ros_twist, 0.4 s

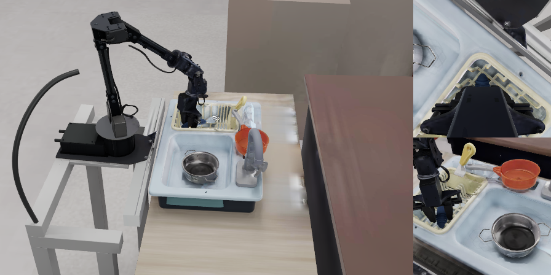R 187 66 78, -13 -13 -98, -62 79 -2, 24. Camera 318 -1050 934, -6 78 -63, 100 7 0

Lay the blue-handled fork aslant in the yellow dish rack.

twist: {linear: {x: 0.000, y: -0.001, z: -0.004}, angular: {x: 0.00, y: -0.01, z: 0.01}}
gripper: {position: 0.039}
